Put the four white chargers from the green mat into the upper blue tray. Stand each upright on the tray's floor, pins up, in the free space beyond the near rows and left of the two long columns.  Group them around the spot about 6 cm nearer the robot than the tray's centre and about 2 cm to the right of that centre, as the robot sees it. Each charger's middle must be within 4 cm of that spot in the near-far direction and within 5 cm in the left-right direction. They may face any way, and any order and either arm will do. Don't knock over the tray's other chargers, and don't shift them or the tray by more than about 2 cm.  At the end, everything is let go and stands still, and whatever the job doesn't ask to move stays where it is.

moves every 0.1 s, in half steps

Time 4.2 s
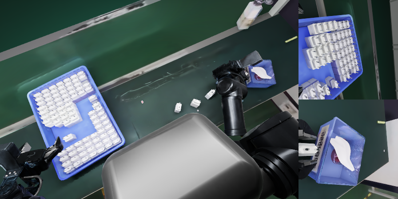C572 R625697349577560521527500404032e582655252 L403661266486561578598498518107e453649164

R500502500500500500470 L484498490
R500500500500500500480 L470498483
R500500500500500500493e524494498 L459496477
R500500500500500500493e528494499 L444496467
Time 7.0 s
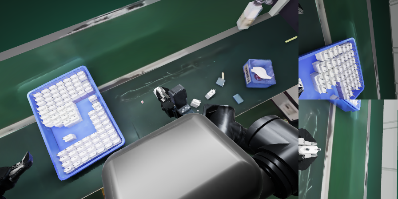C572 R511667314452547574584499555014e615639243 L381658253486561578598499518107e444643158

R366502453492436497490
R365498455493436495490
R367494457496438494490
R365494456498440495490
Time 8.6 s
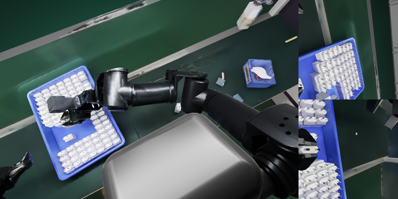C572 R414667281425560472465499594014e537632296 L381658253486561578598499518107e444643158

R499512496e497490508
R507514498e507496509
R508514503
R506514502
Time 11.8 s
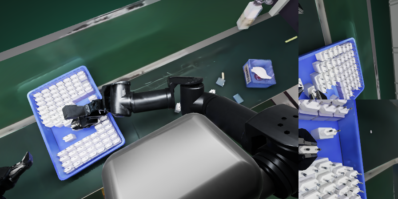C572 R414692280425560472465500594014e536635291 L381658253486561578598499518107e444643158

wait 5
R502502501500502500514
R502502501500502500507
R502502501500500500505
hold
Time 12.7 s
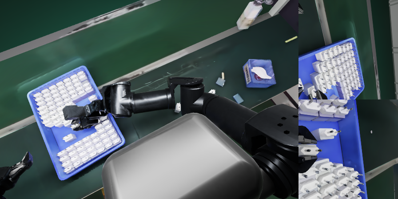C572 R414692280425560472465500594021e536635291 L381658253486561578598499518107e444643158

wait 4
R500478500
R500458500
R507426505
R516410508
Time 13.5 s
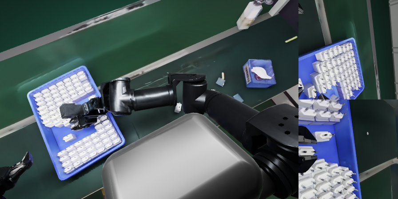C572 R415685280426561472465500594021e538634294 L381658253486561578598499518107e444643158

R559422525498490506500
R599444537497482509500
R633484556495480515500
R637496551490476522500
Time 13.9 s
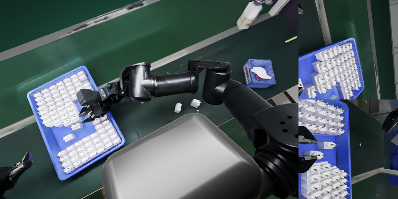C572 R431672285425553461454499589021e556631304 L381658253486561578598499518107e444643158

R646518550484476520500
R644520549482474521500
R643522551483472517500
R643524553485470514500
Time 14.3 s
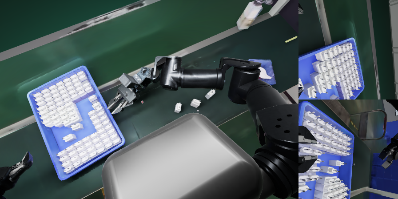C572 R463673294430533436432499574021e579631304 L381658253486561578598499518107e444643158

R639520551491468507500e543504486
R637520551498470499500e535500491
R633514549509470493500
R635514550518470485500
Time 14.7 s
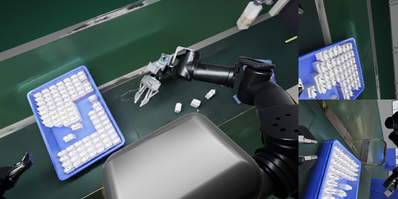C572 R488676302446533422418500557021e586630303 L381658253486561578598499518107e444643158

R634510552527470484500
R637510551533470484500
R637512551533472484500
R636512548530474487500
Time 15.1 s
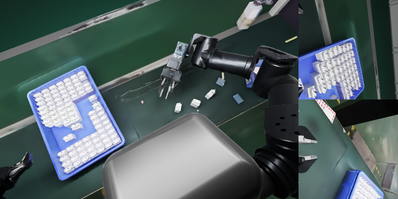C572 R516678311469555422407500537021e595621306 L381658253486561578598499518107e444643158

R628518545522478491500
R621524543515482493500
R583528529508490496500
R550530515503496499500
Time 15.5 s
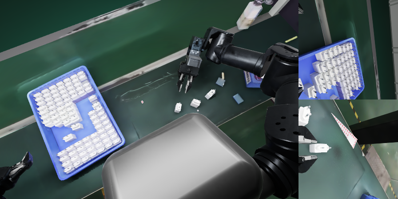C572 R540683320482566427403499523021e600618305 L381658253486561578598499518107e444643158

R520520503
R504508499e496496505
Re498492506
hold
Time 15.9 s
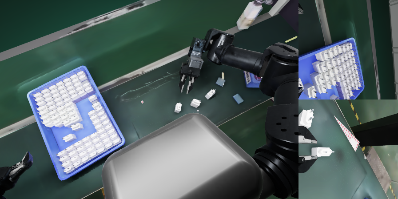C572 R541685320483566426403500522021e599618306 L381658253486561578598499518107e444643158

hold
hold
hold
hold
R493510483500500500515
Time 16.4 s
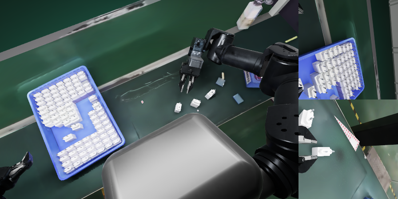C572 R541685320482566427403499523023e600618306 L381658253486561578598499518107e444643158

R489518466500500500515
R485532446499496497511
R484542437
R487544442
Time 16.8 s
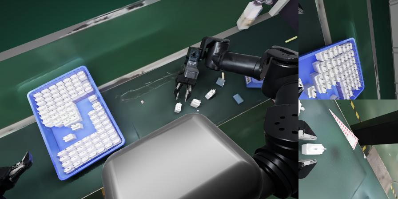C572 R538690312483566427403500522035e601619304 L381658253486561578598499518107e444643158

R493542455e497508497
R495532471e494504500
R498522482
R498510495
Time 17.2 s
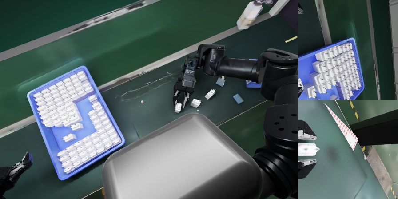C572 R536697305484566426402500522035e600620304 L381658253486561578598499518107e444643158

R499504497
hold
hold
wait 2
R501502498500500500471
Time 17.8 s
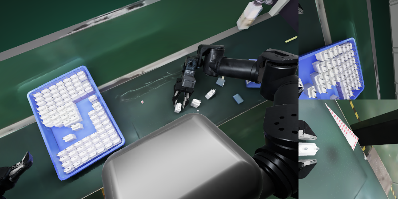C572 R536697305484566426402500522031e600621304 L381658253486561578598499518107e444643158

R501500498500500500471
R501500498500500500480
R500500500500500500493
R502500501500500500493
R500500500500500500493
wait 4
R500482500
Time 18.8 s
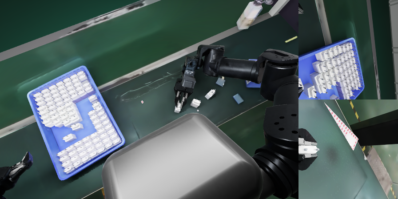C572 R536697305484566426402500522014e601620304 L381658253486561578598499518107e444643158

R500464500
R491426501502504501490
R481396500502508501490
R450388493503512503490
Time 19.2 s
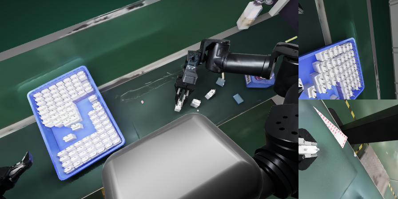C572 R533682303481565427404501526014e607613304 L381658253486561578598499518107e444643158

R423396483504516501490
R395420473501518503490
R384440469501520503490
R373462463501522503490
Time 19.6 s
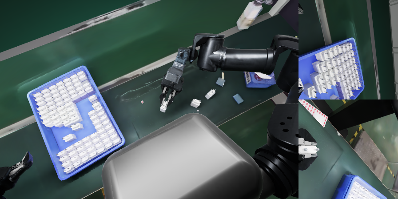C572 R513669298470566431409502542014e606610306 L381658253486561578598499518107e444643158

R367474461501524503490
R368486460501524503490e437550510
R369490458501524504490e426558506
R366496453499526504490
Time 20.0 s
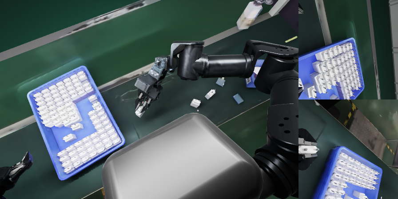C572 R486667292456567440419500559014e593618308 L381658253486561578598499518107e444643158

R368498453497524501490
R366496453499524504490
R365496456499524502490
R367496455497522501490
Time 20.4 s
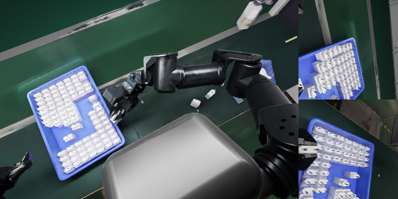C572 R460669284445567449432500574014e574627307 L381658253486561578598499518107e444643158

R365494455499522502490e380546466
R367494455499522502490e377540457
R365496450497520503490
R376498456497516501490
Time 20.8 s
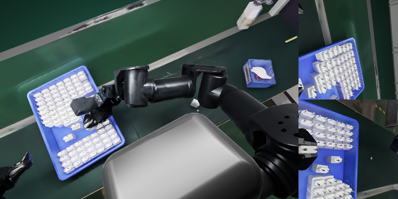C572 R437669278438566458444500583014e553633301 L381658253486561578598499518107e444643158

R385498459497512501490
R414496472499508502490
R443496480
R473496493
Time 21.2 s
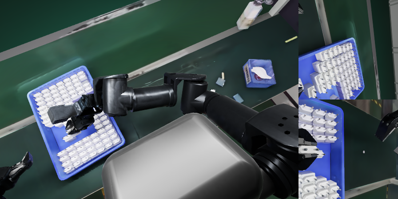C572 R420669271435566461449500586014e537633294 L381658253486561578598499518107e444643158

R490496499
R497496503
R497498501
R497498501
R497498501
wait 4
R499518502
R497536503
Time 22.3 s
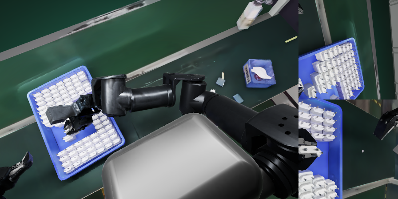C572 R418670272435565462449499586014e536633293 L381658253486561578598499518107e444643158

R502564501
R503578497
R506578496e504506495
R506568496e501502498
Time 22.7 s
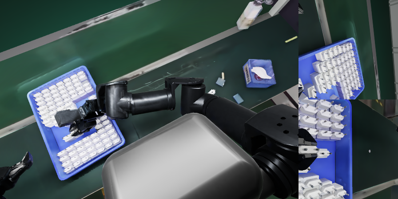C572 R418682271434565461449500586014e536635291 L381658253486561578598499518107e444643158

R506554502
R503544503
R503532499
R502524494
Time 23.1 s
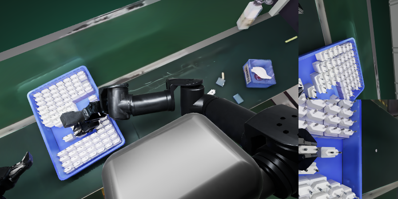C572 R418691273435566462449499586014e536636290 L381658253486561578598499518107e444643158

R501514496
R501506496e498496506
R503502497e500494506
hold
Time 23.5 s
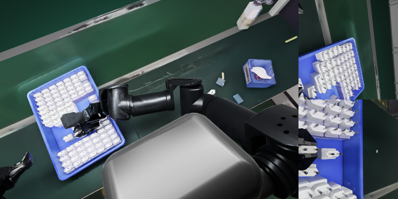C572 R418692272435566462449500586014e536635290 L381658253486561578598499518107e444643158

hold
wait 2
R502502501498500499514
R500502500498500499507
R500502500500500500505
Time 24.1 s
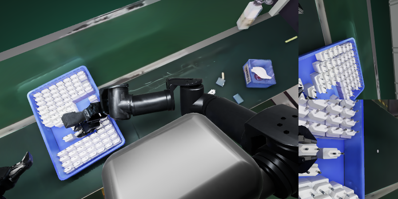C572 R419692272435566462449500586021e536635291 L381658253486561578598499518107e444643158

hold
hold
hold
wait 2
R500480500
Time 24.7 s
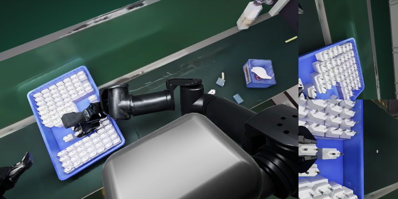C572 R419692272435566461449500586021e536635291 L381658253486561578598499518107e444643158

R500460500
R505428504
R514410509
R555422519502508501500
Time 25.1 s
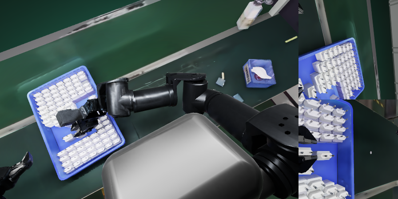C572 R422679272435566462450500586021e541634295 L381658253486561578598499518107e444643158

R592442528502514501500
R625476531500516500500e627518526
R635492531497518503500e643522510
R641508533497522503500
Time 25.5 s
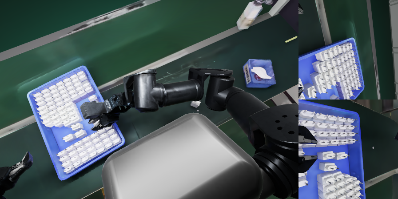C572 R445672278429564470461499592021e564636299 L381658253486561578598499518107e444643158

R642514531496526505500
R643514527495526507500
R645514528495526507500
R645516528496528505500
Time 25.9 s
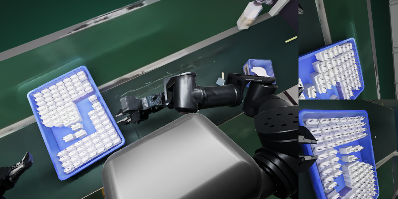C572 R471673285421559483478498598021e596634292 L381658253486561578598499518107e444643158

R646518526497530503500e659442433
R648520525497530497500e645420439
R649522523496530492500
R648520525498528489500
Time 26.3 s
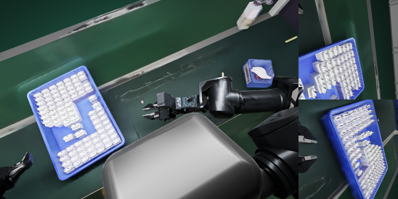C572 R498674292418558501500499600021e622617284 L381658253486561578598499518107e444643158

R649522523498528482500
R649522523497526478500
R648520520496524475500
R650522521494524475500
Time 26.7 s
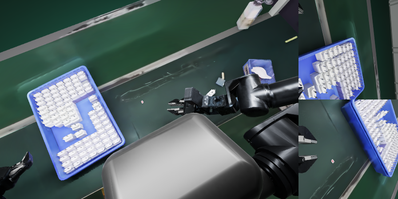C572 R522676298425565515519500598021e631587288 L381658253486561578598499518107e444643158

R652522520493522476500
R653524524495520479500e458386530
R649522527496520482500e467418516
R640526524496518486500
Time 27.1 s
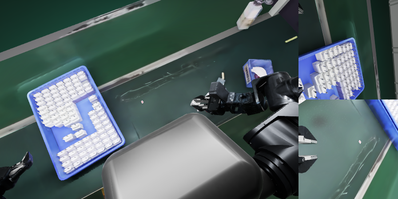C572 R554679304437574524536500593021e624563295 L381658253486561578598499518107e444643158

R628528522497514490500
R588530514498508495500
R555532507499506496500
R519518500
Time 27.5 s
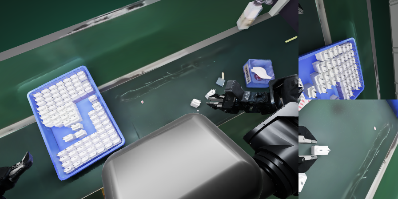C572 R569684307442577527541499591021e624562294 L381658253486561578598499518107e444643158

R505506498
hold
hold
R487510506498500499515
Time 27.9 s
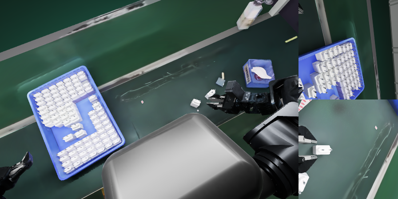C572 R569685307442577527542499591023e625564294 L381658253486561578598499518107e444643158

R474518512498500499515
R460532518499500502511
R452542521
R457542519
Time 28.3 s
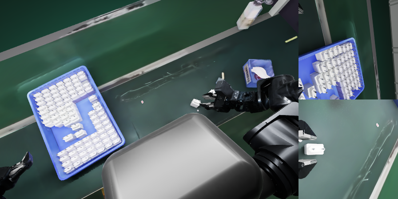C572 R563692311443577527542500591035e628571292 L381658253486561578598499518107e444643158

R467536516
R480528508
R486520504
R493510502
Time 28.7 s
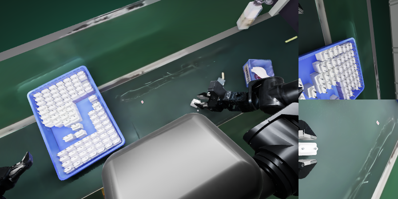C572 R559697312442577527542500591035e630579290 L381658253486561578598499518107e444643158

R497504501
hold
hold
hold
R500500500500500500471
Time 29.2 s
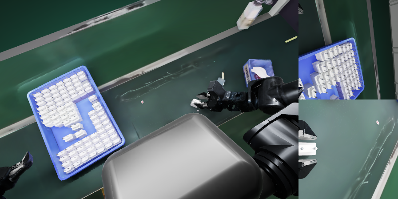C572 R559697312442577527542500591031e630580290 L381658253486561578598499518107e444643158

R500500500500500500471
R501500498500500500481
R501500498500500500493
R500500500500500500493
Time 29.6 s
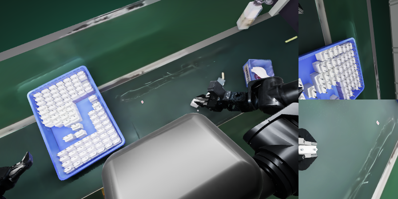C572 R559697312442577527542500591014e630579290 L381658253486561578598499518107e444643158

R500500500500500500493
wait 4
R498480499
R498462499
R464442494500494500490
